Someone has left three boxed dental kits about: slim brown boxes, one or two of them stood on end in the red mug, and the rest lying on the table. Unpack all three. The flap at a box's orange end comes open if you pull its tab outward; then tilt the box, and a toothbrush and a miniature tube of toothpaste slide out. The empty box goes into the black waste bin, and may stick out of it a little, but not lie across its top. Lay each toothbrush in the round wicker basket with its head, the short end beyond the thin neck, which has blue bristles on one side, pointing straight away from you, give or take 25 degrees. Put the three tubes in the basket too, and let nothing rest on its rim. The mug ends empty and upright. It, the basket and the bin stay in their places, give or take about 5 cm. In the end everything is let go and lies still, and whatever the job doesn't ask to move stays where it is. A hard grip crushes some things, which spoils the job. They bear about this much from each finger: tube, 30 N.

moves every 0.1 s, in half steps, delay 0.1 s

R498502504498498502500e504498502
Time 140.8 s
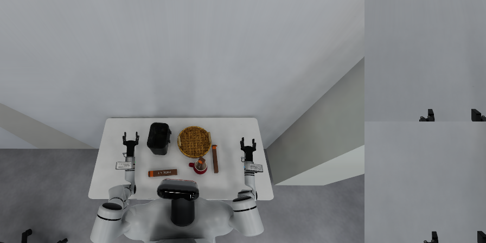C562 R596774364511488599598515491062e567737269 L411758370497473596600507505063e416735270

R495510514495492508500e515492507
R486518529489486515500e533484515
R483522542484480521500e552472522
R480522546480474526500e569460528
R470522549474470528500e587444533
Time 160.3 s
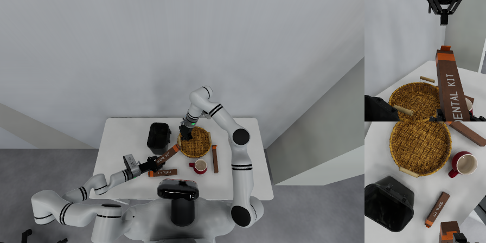C562 R491725341477596486554501416000e544655314 L463753324575545548554501416035e367685257

R483524493
R485520493
R489516493
R494514497
R496514498
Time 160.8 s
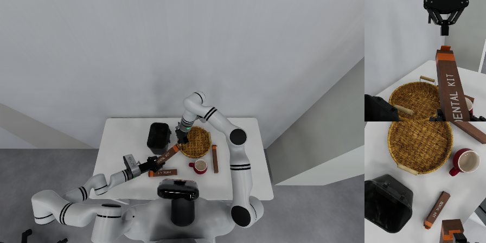C562 R487730339479597486554500416000e542656314 L463754324575545548554500416035e367685257

R496514496
R496514496
R496514496
R498510498
R502504500
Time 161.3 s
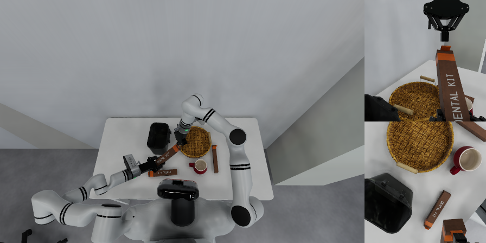C562 R486732338479597486554500416000e542657314 L463754324575545548554500416035e367685257

hold
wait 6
R487496489509498493500
R474490478515498489500
R462490475511494493500
R464500481506496498500
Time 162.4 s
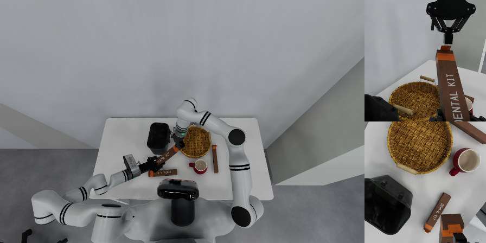C562 R483732335484598491554502416000e541655313 L463754324575545548554500416035e367685257

R479512488
R489518493
R500524502
R504528502
R511514507
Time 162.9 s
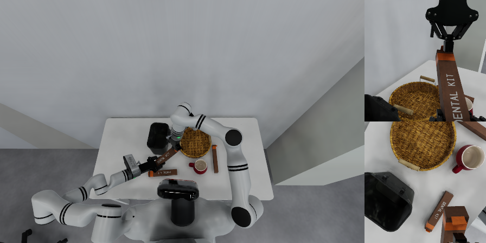C562 R480736334485599493555503417000e539655313 L463754324575545548554500416035e367685257

R515502509
R521492514
R526486518
R528490520
R528498520
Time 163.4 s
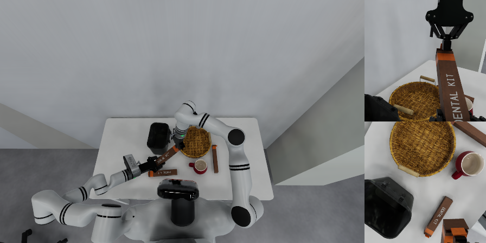C562 R485736337485599493556503417000e541656314 L463754324575546548554501416035e367685257

R526510518
R524516518
R517522513
R513526509
R515504511
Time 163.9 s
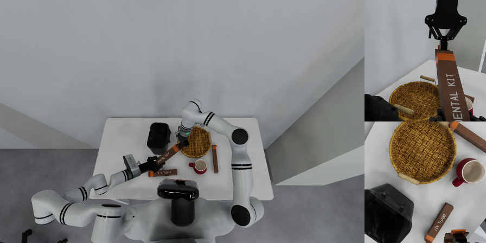C562 R490739340485599493555503417000e545658315 L463754324575546548554501416035e367685257

R521480512
R537462513500502502540 L505504508498496500490
R549456512500500502540 L507510517496492502490
R547464512500500500540 L509510515496492500490
R550478504500502502528 L514518523492490503490
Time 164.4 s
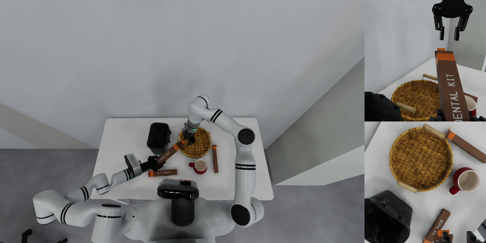C562 R499734343485599493556502417036e551656314 L464755326573547550556500417035e368688257

R562486495500502502515 L519526535490484505490
R576490498500502500506 L528526542490484505490
R546492500 L522514522492490503490
R544494496 L522518524492488505490
R555496491 L525528534491482507490
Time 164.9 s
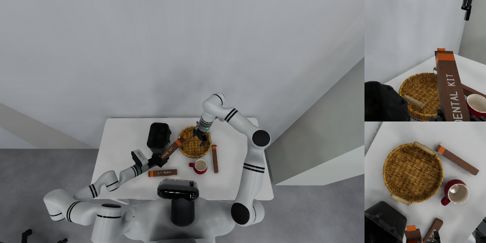C562 R513731343485599493555502417057e562654311 L467761334564554554566497425035e372700260

R570496494 L531532536488482505490
R556496495 L539536537486478505490
R544496496 L541544539485474509490
R524496498 L536526521490484505490
R508496499 L537526515490482505490
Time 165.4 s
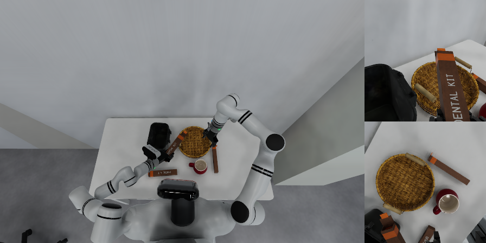C562 R526731341485599493555502417057e572653307 L474771342549565558579495439035e386719267

L534544519485474509490
L551550508481472510490
L554546499483472509490
L553546491483472509490
L555546487481472510490
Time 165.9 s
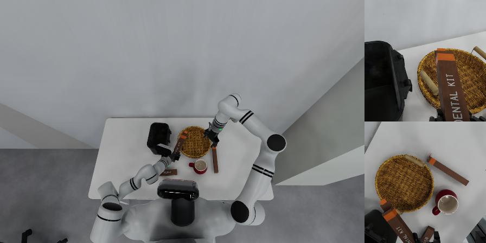C562 R526731341485599493555503417057e573653307 L482783345528577558592495462035e410731275

L555542489481472508490e610496543
L555536491480472506490e596474562
L550530500480474506490
L545522504482480506490
L530512503488488503490
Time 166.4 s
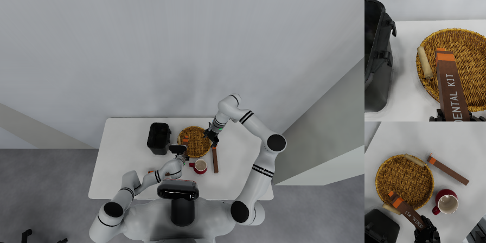C562 R526730341485599493555503417057e573653307 L493794344509588547599496489035e434727287

L523502510484490503490
L519500512476488502490e550440546
L517494513484494501490
L507488513488500501490
L501488512486500501490
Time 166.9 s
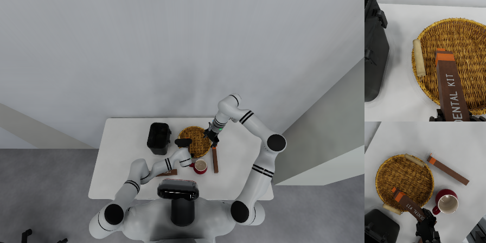C562 R526730341485599493555503417057e573653307 L498795346504594533600497498035e445715297

L499486514486498501490e512452529
L501488512486498501490e512450529
L501486514492500499490
L501486512492498499490
L499490508488498499490
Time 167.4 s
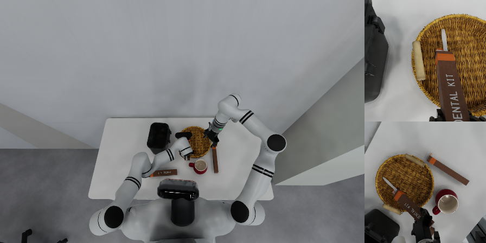C562 R526730341485599493555503417057e573653307 L498793348503597522600497498035e449707302

L501492510
L501496506e502484506
hold
L500496502
L498496502
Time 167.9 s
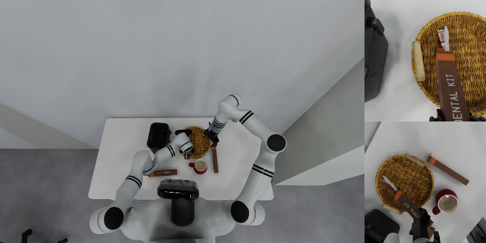C562 R526730341485599493555503417057e573653307 L498792349503598518600497499035e451703303

hold
hold
hold
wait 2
L502504500506500501490
L504508500512500501490
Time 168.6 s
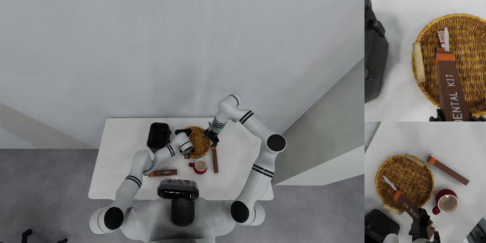C562 R526730341485599493555503417057e573653307 L498792349503598519600497499035e450703303

L507518507520504500490
L507526517528504500490
L508522523532506497490e480516498
L508516527532510497490e478508502
L494488525532516497490
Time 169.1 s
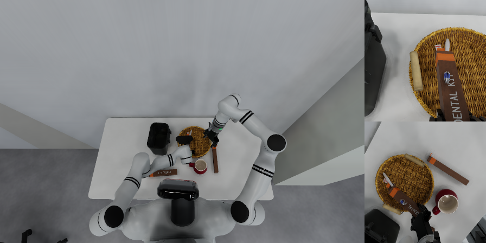C562 R526730341485599493555503417057e573653307 L500796353504591541600497496035e445708302

L483466515532518497490
L470458503528522496490
L462454497524526496490
L455462490514528497490e403476512
L455470486508530497490e400470506
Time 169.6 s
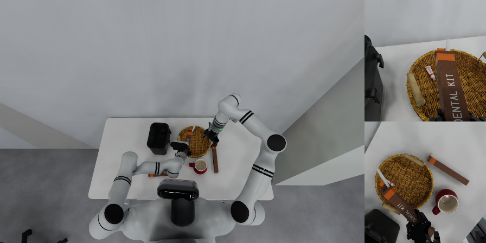C562 R526730341485599493555503417057e573653307 L495788353518579558597496474035e428709304

L454474484506534498490
L454478480504534498490
L452480480504534498490
L454478480504536498490e401462470
L452478478502536498490e409458466
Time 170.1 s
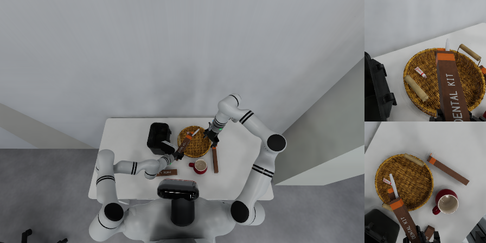C562 R526730341485599493555503417057e573653307 L486782347539576552583496444035e404699302

L452480478500532496490
L452480478502532498490
L456478476502534498490
R491508493498506502492 L458478475502536498490
R483514487498510502492 L456476482504536498490
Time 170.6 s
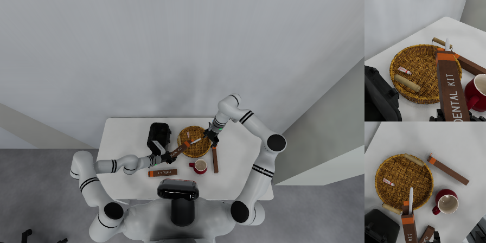C562 R526731341484599493554503416056e573653307 L476778338555575537560494420035e388685296

R468526475498520502488 L458474481504536498490
R455536468498530502492 L460474479504536498490
R472526476498518502500 L477482490504522498490
R472526478498516502500 L479486488504520500490
R461534471498528502500 L474486478502528498490
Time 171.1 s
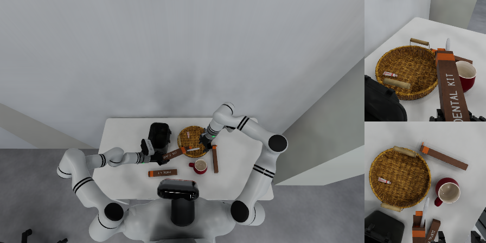C562 R518736335481598495538502408043e574653306 L468773333565573522537495407035e385673294

R463530471498520502500 L471490484502524500490
R464530473498520502500 L471488484502524500490
R457534471498526502500 L474484478502528498490
R461530469498520502500 L475488484502522500490e489510489
R468524479500516502500 L481490484500518500490e487514487
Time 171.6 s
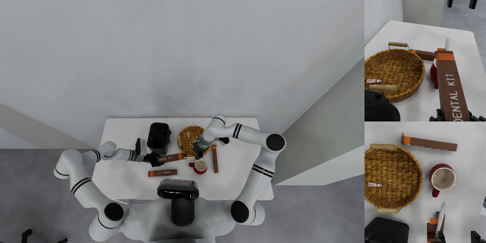C562 R508744328478598497515501401043e573653307 L461769329569572508515496401035e383671292

R474522482500514502500 L479496484502518500490
R476518482500512502500 L481498488500514500490
R481516486500510500500 L491496491500512498490
R485512487500506500500 L493496491500510500490
R489510491500504500500 L496496494500506500490e489518489
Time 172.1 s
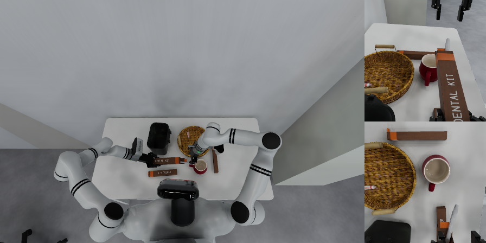C562 R502748324476597500502501400043e570652308 L457768325570571499502497400035e382674291

R491510493498504500500 L496496496502506500490e487524485
R491510493498504500500 L489504491500506500490
R491510491500506500500 L493502489498506500490
R491510491500506500500 L496498496500506498490
R493508493 L498498496e496516494
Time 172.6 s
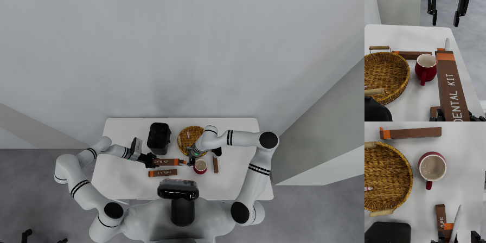C562 R499750322476597501497500400043e568653309 L455767324570571496497497400035e380676289

R496504496 Le496514494
R500504498 L499504494
L500502496
hold
hold
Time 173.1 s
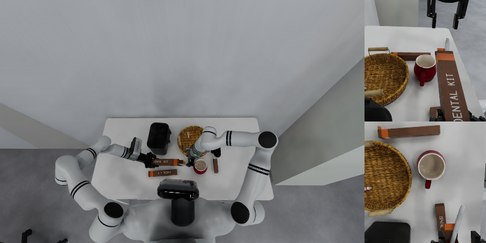C562 R499750322476597501496500400043e567653309 L455766324570571495496497400035e380678289

hold
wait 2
R499508494500506502500
R499514490500510504500
R499528486502516506500
R497534488505520508500
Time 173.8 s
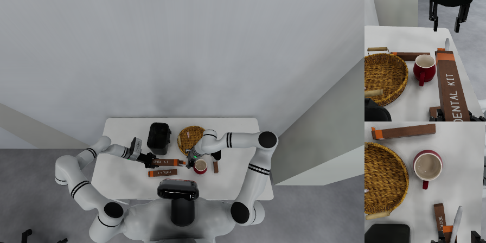C562 R498753320474597503490500401043e568653309 L455767324570571495496497400035e380678289

R497526488502512506500
R494520497502506504500
R494520499
R494520495500502502500
R496516496
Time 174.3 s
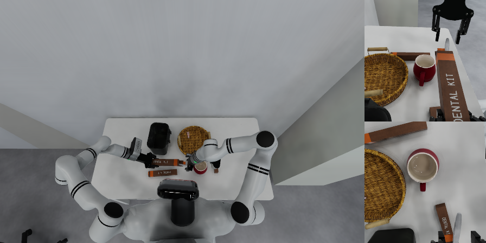C562 R497760318471596507480501402043e568654310 L455767324570571495496497400035e380678289

R498516496500502502500
R498510498
R496510498
R494512501
R496512500
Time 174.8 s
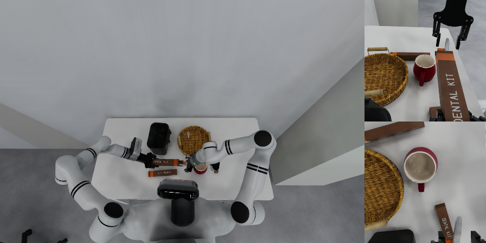C562 R497763318470595507479501402043e567656311 L455767324570571495496497400035e380678289

R498506502500502500492
R498502502500502500492
R498500502502500500484
R500500502502500500484
R500500500500498500484
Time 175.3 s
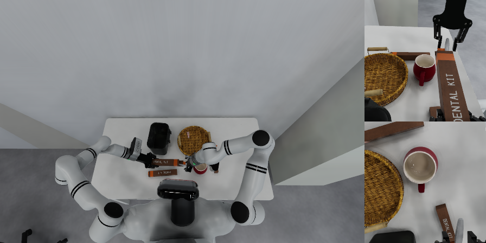C562 R496764318471595508478501402028e566657311 L455767324570571495496497400035e380678289

R498498500500498500485
R498498502500502500488
R498500500500500500491
R500500500500498500492
R500500500500500500495
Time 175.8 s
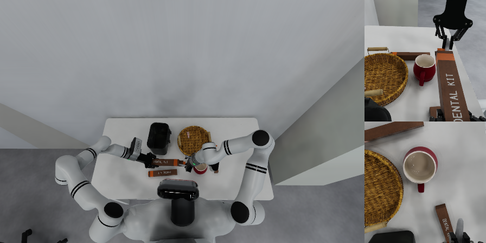C562 R496764318471595508479501402011e566657311 L455767324570571495496497400035e380678289

R500500500500502500495
hold
hold
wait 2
R510500499 L492500501
R520498496 L484502503
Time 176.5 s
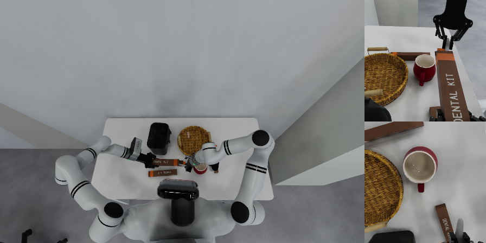C562 R496764318471595508478501402011e567657311 L455767324570571495495497400035e380678289

R542498494 L466504507
R556496493 L456504508
R568498492 L449504508
R568496492 L447504511
R561504505500514500491 L459500512494492502490
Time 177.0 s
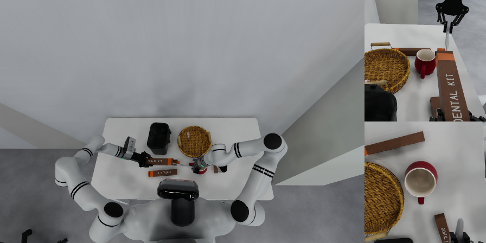C562 R508764315471595507480501402011e575655306 L445767326570571495495497400035e379679288

R548510516500522500491 L473494512490486503490
R529522530500528500491 L489486513486480505490e493490491
R515530541498534500491 L500484518483472507490e491480491
R506534546500534500491 L505482516483472507490
R504536544498536500491 L504482518483470507490
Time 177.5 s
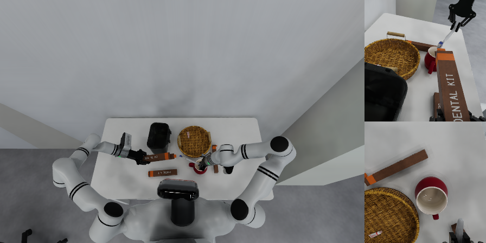C562 R516768322473595514457501410011e580657304 L441765329568573498514484402035e378678287

R506536544498534500491 L508478521483470507490
R506536546498536500491 L506480520481470508490
R506538544498536498491 L508478521483472507490
R506538544498536498491 L508478519483472507490
R504538542498536500491 L508478519483472507490e502476498
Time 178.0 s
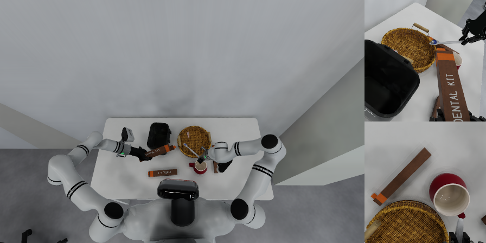C562 R518776335479595521430500429011e576665309 L444761333564577502542468415035e379669287

R506538542498536500491 L508478519483470507490e502480498
R504538542498536500491 L506482518483472507490
R502536544498536500491 L506482518483472509490
R502536542498536500491 L508478521483472509490
R504536542498536500491 L510476519485472507490
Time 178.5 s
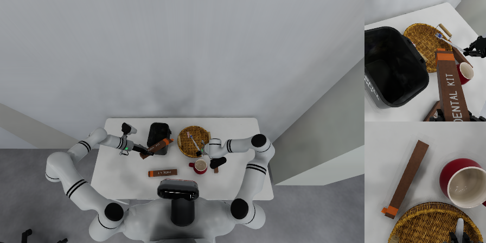C562 R520785347487596526410500456011e570674313 L446756337558582505566457438035e382663288

R501538540498536500491 L510478519485472507490e511486507
R501538540498538500491 L510478519483472507490e511492509
R499544538498534500491 L507482517483472507490
R499548538498530500491 L507484515481472508490
R496560526498520500491 L509480517483474507490
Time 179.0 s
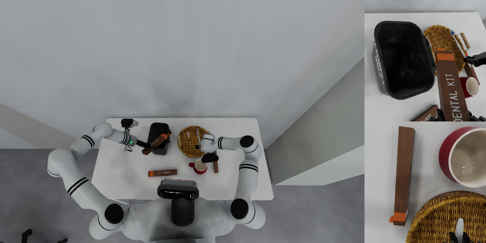C562 R521794360497596529401501487011e562684316 L448751341551586505582453467035e386658291

R496570518496512500491 L511480517485476507490
R495556506496506502491 L509486511490484505490e507508509
R496552500 L509486513488482505490e505512512
R494558501 L501492512483474507490
R498546496 L507484515481472508490
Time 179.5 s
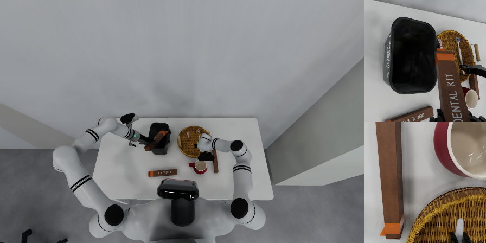C562 R521808365499596528400500495011e555695315 L450747345546589503589455494035e390656295

R495530490 L514478519480472506490
R500514496500500500517 L513486517482474506490
R502506498500502500517 L513492517482476506490e526516524
R500504498500502500514 L510522519486482505490e522540528
L506556522492488505490
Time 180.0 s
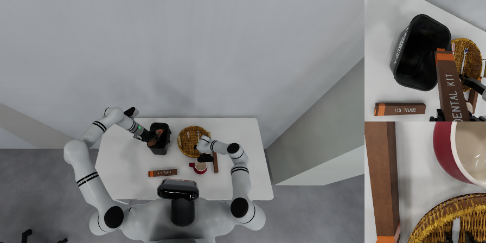C562 R521813364498596528400500495025e553699314 L453744350541591499589460523035e398657301

R502492498 L499578516494496502490
R504482500 L504574520
R504476502 L502576518
R502484504 L503548508
R502468498 L501548510
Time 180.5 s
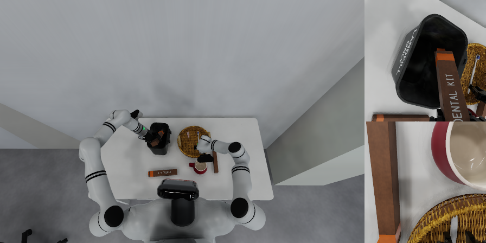C562 R521810363499596527400500495026e554697315 L454760355540591498588462527035e404669307

R503448494 L500560518
R508440499 L501568514
R526444494496502498531 L503570512
R541448481488502499531 L501572516
R558470475484504497520 L505554508
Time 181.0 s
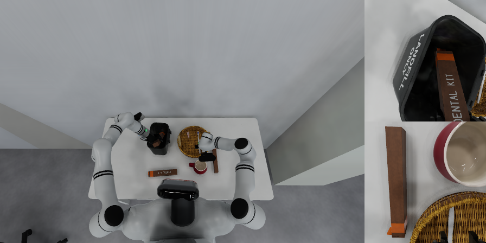C562 R523799360499597524400500495045e560689316 L453774360540592499588462527035e410680309

R568494472482506498505 L508532499
R564508471482508500500 L506518501
R562510473482508500500 L502508502500498500514
R566510468480506500500 L504502498500500500513
R554510473484506499500 L498500500500500502509
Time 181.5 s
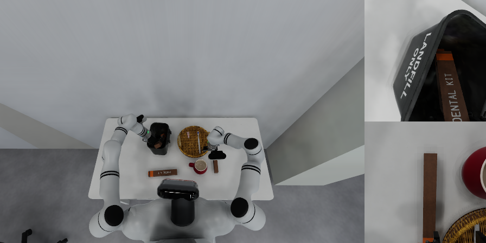C562 R538798353501600509400501496057e568686314 L455781360540591498588462528041e416688310

R541508481488506499500 L494500502
R529506484490504501500 L496500502
R519504490494504501500 L494486501
R506502496 L492472497
L488458497e465474493
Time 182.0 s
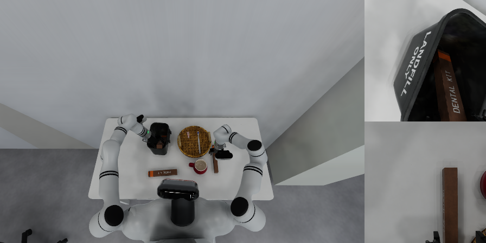C562 R546800349502600500400502499057e571688313 L454780360540592497588462528046e415686310

L486458499e467476493
L484468497
L486474497
L492478499
L496486498
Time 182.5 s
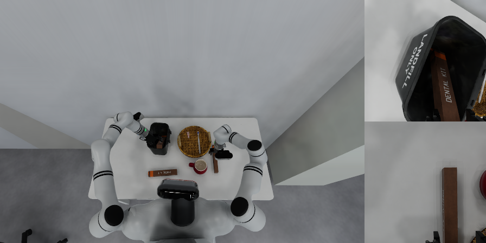C562 R546800349501600500400501499057e571688313 L452771359539592498589463528046e408680309

L498488498
L498486500
L498484500
L500484498
L500484498
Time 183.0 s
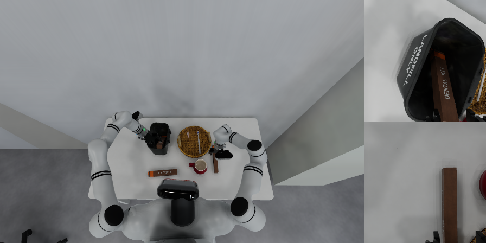C562 R546800349501600500400501499057e571688313 L451768358539592498589463528046e407678308

L500488500
L500492502
hold
hold
hold
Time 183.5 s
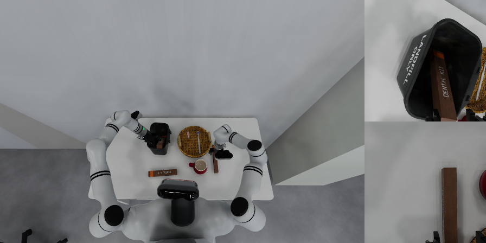C562 R546800349501600500400501499057e571689312 L451767358539592498589463528046e405677308

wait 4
R502510496
R501520490
R502538482 L498496498506504499512
R504552476 L494494495510506499512
R502558480 L479486492520510500507
R503554488 L471480490528512500500
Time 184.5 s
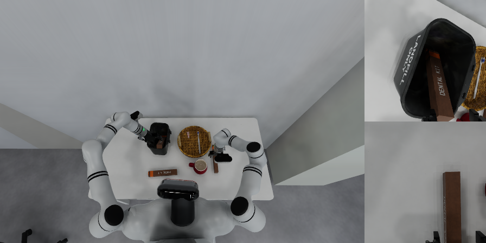C562 R546807346501600500400501500057e571693312 L451765357540592501589461522056e401675305

R499540494 L467474489532514499500
R499528494 L463474489534514501500
R500514498500498500492 L465474489534516501500
R502506498500498500492 L465474487534516499500
R504502500500498500484 L467474487534516499500
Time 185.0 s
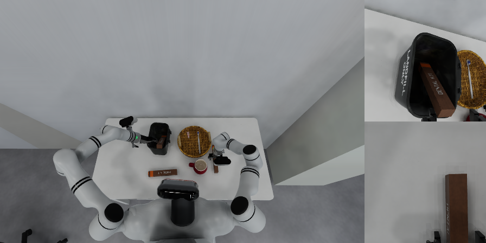C562 R546815345500600500400500500053e569698311 L446759354543588521590457496057e384667292

R504502500500498500484 L465476485534514501500
R502500500500500498484 L467476485534514501500
R500500500500500498484 L466478483534514499500
R500500500500498500484 L466478483532514499500
R502500500500500500484 L466482479530514499500
